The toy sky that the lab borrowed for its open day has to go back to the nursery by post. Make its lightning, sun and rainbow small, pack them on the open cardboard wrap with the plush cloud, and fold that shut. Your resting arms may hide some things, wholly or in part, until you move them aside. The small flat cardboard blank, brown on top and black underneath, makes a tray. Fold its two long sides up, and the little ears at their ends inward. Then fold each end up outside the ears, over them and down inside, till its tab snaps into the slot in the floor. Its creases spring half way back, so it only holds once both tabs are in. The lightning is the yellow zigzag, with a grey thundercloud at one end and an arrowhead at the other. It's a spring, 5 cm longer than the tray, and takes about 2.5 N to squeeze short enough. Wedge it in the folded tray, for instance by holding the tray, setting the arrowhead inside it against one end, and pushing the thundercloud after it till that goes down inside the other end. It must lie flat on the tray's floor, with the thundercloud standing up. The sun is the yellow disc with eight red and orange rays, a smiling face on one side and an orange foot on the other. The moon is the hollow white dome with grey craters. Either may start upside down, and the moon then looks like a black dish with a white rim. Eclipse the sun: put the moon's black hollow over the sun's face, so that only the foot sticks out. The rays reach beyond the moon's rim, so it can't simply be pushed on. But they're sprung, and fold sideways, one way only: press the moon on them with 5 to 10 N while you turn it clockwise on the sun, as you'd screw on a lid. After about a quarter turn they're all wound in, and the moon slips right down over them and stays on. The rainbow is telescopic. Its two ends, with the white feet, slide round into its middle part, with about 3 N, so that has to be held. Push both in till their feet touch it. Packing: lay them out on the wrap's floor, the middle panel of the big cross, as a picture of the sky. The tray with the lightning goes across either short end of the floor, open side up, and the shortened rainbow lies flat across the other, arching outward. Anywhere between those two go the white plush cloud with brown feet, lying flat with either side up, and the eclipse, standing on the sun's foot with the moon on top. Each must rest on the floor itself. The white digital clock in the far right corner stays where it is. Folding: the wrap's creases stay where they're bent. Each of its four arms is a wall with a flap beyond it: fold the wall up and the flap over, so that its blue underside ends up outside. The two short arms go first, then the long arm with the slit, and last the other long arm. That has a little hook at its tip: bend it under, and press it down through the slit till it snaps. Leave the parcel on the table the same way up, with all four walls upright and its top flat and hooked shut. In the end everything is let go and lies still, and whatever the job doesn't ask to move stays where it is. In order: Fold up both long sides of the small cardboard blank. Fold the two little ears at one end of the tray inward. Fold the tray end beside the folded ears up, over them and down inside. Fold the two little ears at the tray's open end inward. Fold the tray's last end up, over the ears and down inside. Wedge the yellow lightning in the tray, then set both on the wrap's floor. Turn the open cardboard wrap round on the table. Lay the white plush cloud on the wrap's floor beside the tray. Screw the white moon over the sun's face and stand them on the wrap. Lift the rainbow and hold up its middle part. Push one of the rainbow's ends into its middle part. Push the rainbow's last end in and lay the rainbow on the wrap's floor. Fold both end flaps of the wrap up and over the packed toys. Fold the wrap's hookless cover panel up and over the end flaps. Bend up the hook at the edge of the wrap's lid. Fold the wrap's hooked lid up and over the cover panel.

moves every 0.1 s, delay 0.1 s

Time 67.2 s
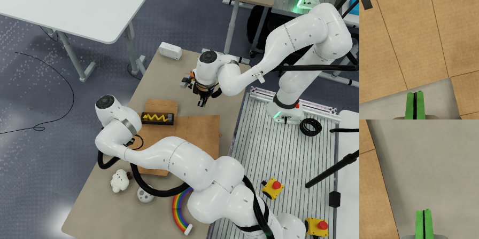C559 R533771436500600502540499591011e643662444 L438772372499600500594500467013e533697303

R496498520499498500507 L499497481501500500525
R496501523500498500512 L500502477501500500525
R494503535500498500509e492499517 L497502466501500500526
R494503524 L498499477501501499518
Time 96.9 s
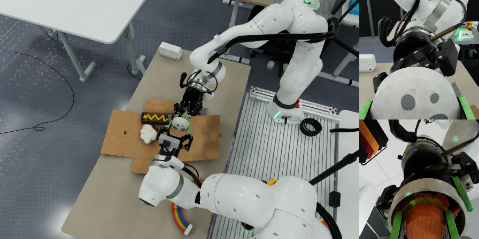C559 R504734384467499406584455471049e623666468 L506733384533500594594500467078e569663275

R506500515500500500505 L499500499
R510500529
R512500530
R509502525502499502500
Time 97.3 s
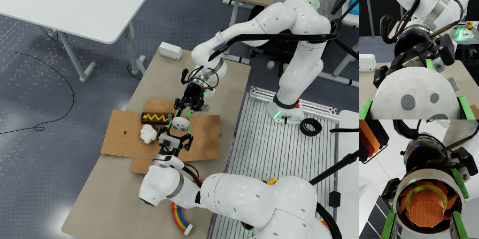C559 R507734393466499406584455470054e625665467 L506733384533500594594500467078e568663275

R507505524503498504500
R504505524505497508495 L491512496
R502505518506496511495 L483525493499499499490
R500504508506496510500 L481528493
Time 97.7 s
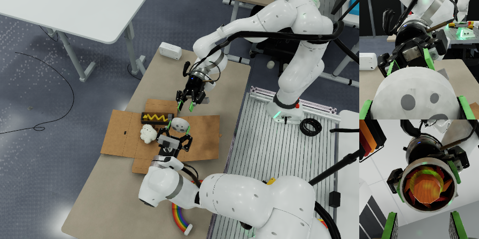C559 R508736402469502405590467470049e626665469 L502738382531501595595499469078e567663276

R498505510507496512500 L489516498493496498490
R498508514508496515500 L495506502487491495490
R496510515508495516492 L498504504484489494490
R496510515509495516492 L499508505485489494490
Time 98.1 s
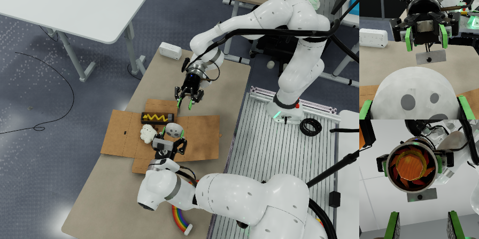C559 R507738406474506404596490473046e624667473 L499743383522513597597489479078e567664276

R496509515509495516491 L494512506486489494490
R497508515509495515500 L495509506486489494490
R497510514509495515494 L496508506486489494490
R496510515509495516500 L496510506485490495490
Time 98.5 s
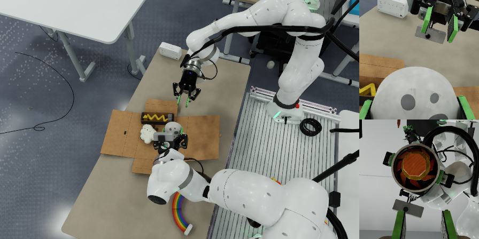C559 R505742413478514403597517480037e621669478 L496748385508532594597477499078e574662274

R496509515509495516492 L496510506485490494490
R496509515509495516500 L494508506485489494490
R496509515509495516493 L494508506485489494490
R496510514509495515500 L495509506485490494490
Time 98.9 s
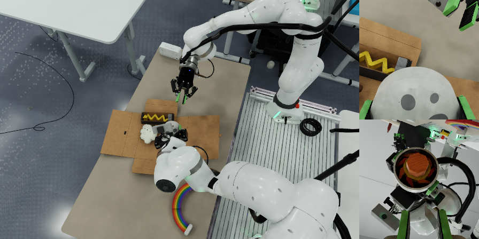C559 R503745419480522404590543491029e619671480 L495753388498551586593470520078e577661275

R496510514509495515493 L495510506485490494490
R496509515509495516500 L493510506485489494490
R497509515509495516494 L494509506485489495490
R497509515509495516500 L494508506485490495490
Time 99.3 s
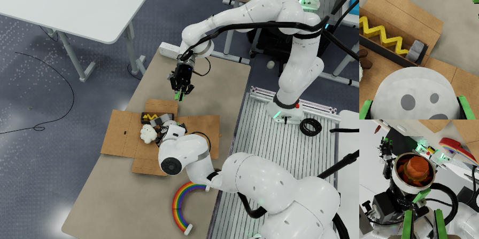C559 R501749425480530406577564504022e618672482 L493757390491569572586468540078e576662278

R496510515509495515492 L494509505485490494490
R496509515509495515500 L493509505485489494490
R496509516509495516493e499500497 L492509506485489495490
R496509515509496516500 L494508507485489495490
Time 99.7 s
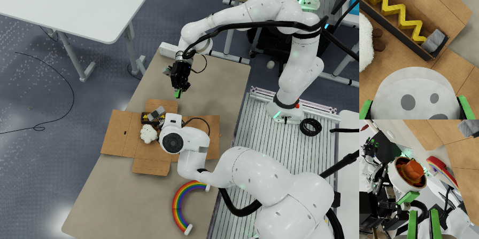C559 R499753432479537409558579519014e617673483 L491761393489583554575472559078e573663282

R497509515509496516493 L494508506485489494490
R497509515509495516500 L493508505485489494490
R498509516509495515493 L493508506485490494490
R497509516509496515500 L493508507485490495490
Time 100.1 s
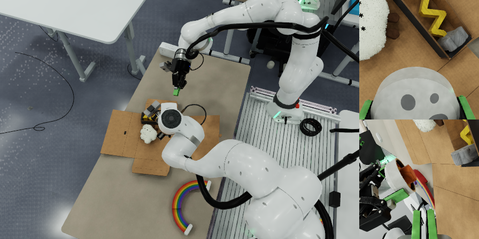C559 R497756438475543413535587533006e617673483 L490766395491594533562479576078e568667288

R496509515509496516493 L493507506485489495490
R497509515509495516500 L493507505485489495490
R500505509505497508500 L494507504485490494490
R502501503 L494508505485490494490
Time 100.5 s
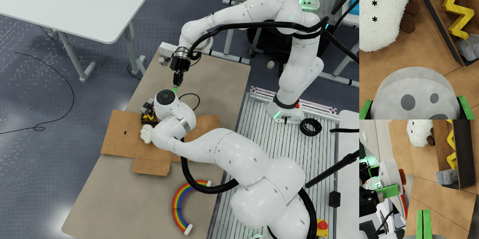C559 R495759443470547417515588544000e617673483 L488770397496599511548492587078e561673297

R502500500 L494513505489492496490
L493518506493495499490
L496526503498498500490
L497529501
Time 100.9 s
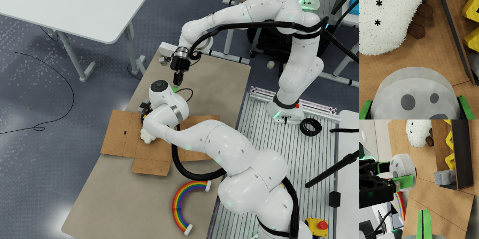C559 R495759443471547417516588544000e618673483 L487778398500600499541501591078e556679305

L498524501
L498519501
L498512501
L499511500
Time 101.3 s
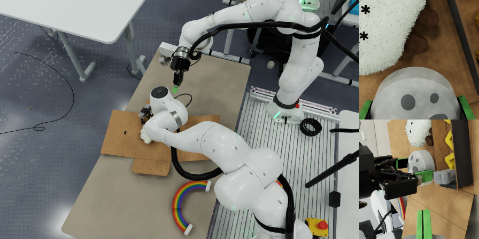C559 R496759443471547417516588544000e618673483 L486787399500600499541501591078e554682308

L499505500
hold
L499500501500500501514
L499500501500500501509
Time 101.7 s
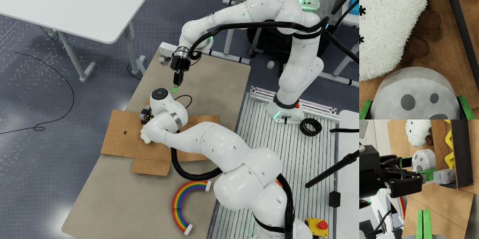C559 R496759443471547417516588544000e618673483 L486789398500600499541501591078e554682308

L498500501500500501509
L498501500
L498486500
L498470500
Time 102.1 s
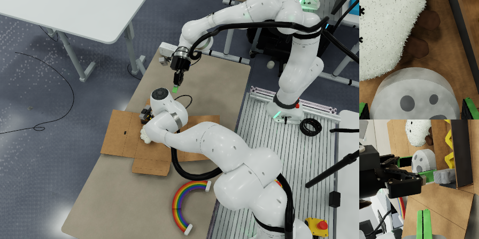C559 R496759443471547417516588544000e618673483 L486788399500600500541500591088e555681307

L499466499
L500469496
L500473495
L500478495
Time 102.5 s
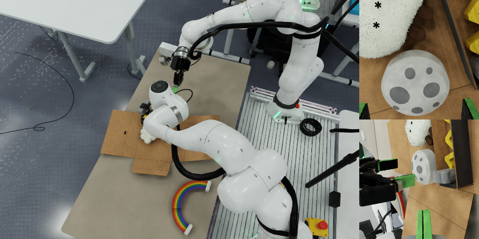C559 R496759443471547417516588544000e618672483 L487774398500600500541500591088e557678304

L502483488500507500500
L502492481500514500500
L504495473500517500500
L506495469500518501500
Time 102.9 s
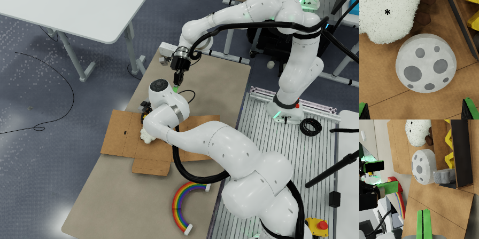C559 R496759443471547417516588544000e618672483 L488768391500600499556500583088e560674299

L507500468500517501494
L506500469501517501494
L505499469501518500495
L506499469500518500500
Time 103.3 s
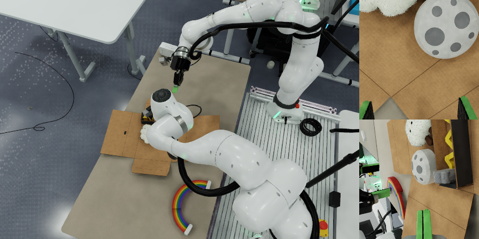C559 R496759443471547417516588544000e618672483 L491768378500600499576500565082e565668291

L507500469500518500500
L507500469501518501500
L506499468501518501500
L506499468501518501500
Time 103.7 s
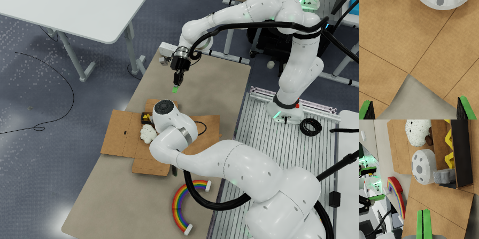C559 R496759443471547417516588544000e618672483 L494768364500600500591500541080e571664283

L506499469500517501494
L506499469500517501494
L506499469500518501494
L506499469501518500500
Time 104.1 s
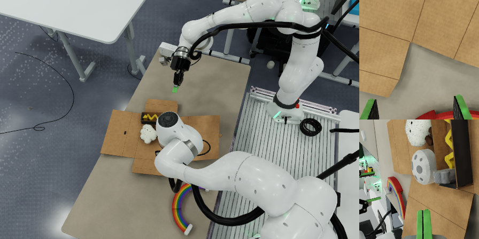C559 R496759443471547417516588544000e618672483 L497767351500600500599500516074e578661275

L506500468501518500500
L506499468500518501500
L506499469500518501500
L506500469500518501500
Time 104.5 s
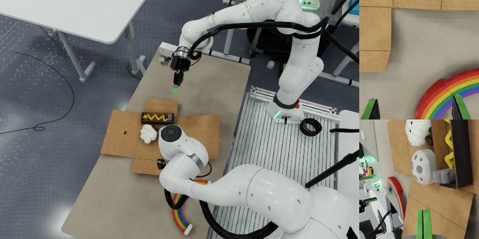C559 R496759443471547417516588544000e618672483 L500767338500600500599500488072e584660268

L502500481501510500500
L502500483501508501495
L503499484500511501495
L504500480500511501500
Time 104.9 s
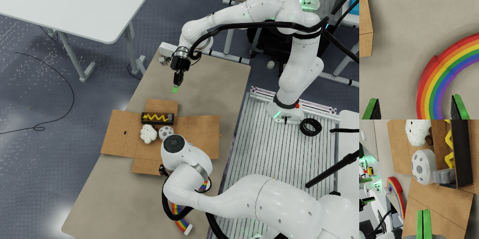C559 R496759443471547417516588544000e618672483 L502767330500600500596500471067e589660263

L502499488500506500500
L500500492500504500500
L501500491500506500500
L501499489500506501500
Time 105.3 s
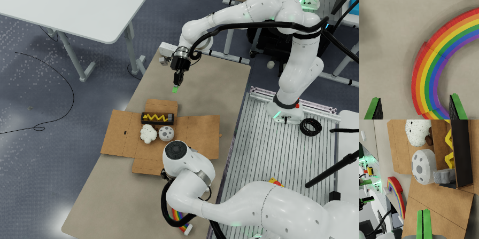C559 R496759443471547417516588544000e618672483 L503767325500600500593500462067e591660259

L502499490500505501500
L501499493500504501500
L500500492500504500500
L500500492500504500500
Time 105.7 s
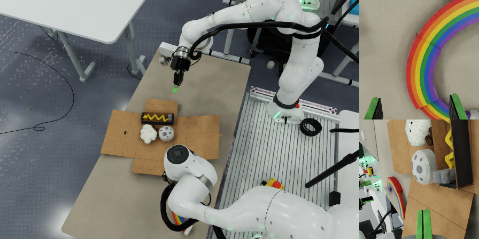C559 R496759443471547417516588544000e618672483 L503767322500600501590500456067e593660257

L501500493500503501500
L500499496
L499499498
hold
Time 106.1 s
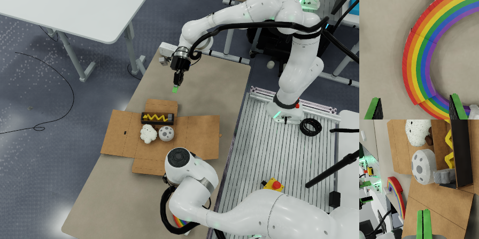C559 R496759443471547417516588544000e618672483 L504767320500600501589501454067e594660256

hold
hold
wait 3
L499514499
L499527498
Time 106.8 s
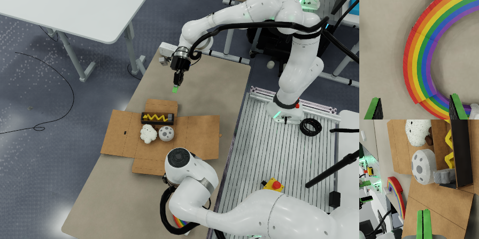C559 R496759443471547417516588544000e618672483 L503768320499600501589501454067e593660257

L499536498
L498531498
L499516499
L499513499
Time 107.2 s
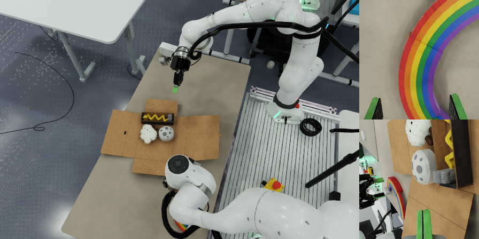C559 R496759443471547417516588544000e618672483 L503781319499600501589501454067e589660260

L499514499
L500515499
L499512500
L500508501
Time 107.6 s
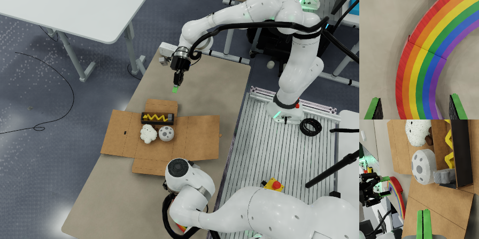C559 R496759443471547417516588544000e618672483 L503786319499600500589501454067e586660262

L500509500
L500506500
L500504501
L500505501
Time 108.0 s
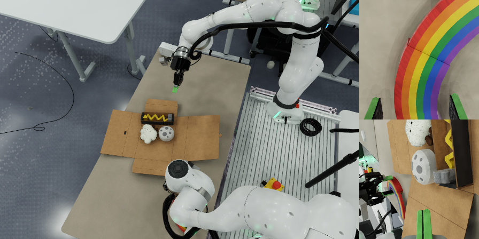C559 R496759443471547417516588544000e618672483 L503789319499600500589501454067e585660264

L500507501
L500508501
L501505501
L501503501
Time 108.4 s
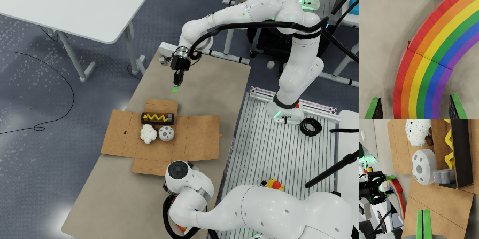C559 R496759443471547417516588544000e618672483 L503792319499600500589501454067e583660265

hold
hold
hold
L500499501500500499460
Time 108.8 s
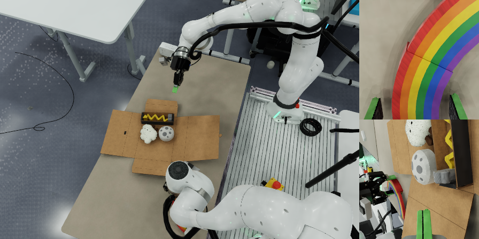C559 R496759443471547417516588544000e618672483 L503792319499600500589501454067e583660265

L500499500500500499460
L500499500500500499460
L501500500500500500460
L501500500500500500460
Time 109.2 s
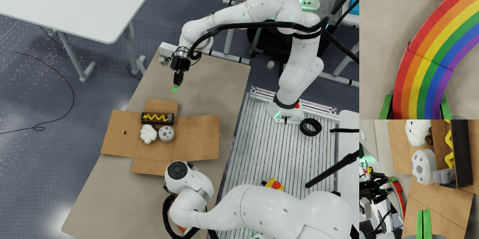C559 R496759443471547417516588544000e618672483 L503792319500600501589500454041e583660265

L501500500500500500460
L501485500500500500460
L500470500500500500460
L501466500
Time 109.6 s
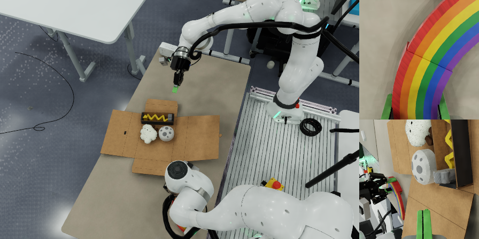C559 R496759443471547417516588544000e618672483 L503787319500600501589501454041e585660263

L501468500
L500471501
L500473501
L500477504499496500490
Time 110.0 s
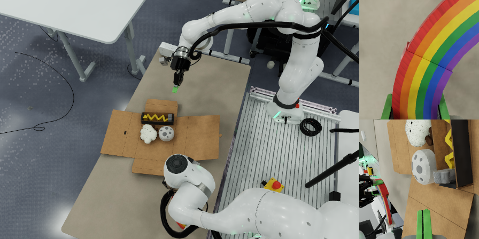C559 R496759443471547417516588544000e618672483 L502774320500600501589501454041e590660259

L499482509499493500490
L497485512499487500490
L498489509500483499490
L498495507500482500490
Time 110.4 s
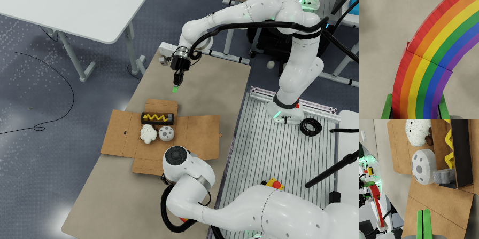C559 R496759443471547417516588544000e618672483 L502768324500600501596500470041e591660259

L498495509499482500490
L498494512499482500490
L498495512499482499490
L497496511500482500490
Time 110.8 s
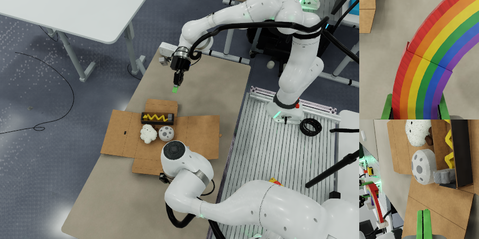C559 R496759443471547417516588544000e618672483 L500767328500600500600500498041e590660262

L497496512500482500490
L497496513500482500490
L497496513499482500490
L497496513499482500490
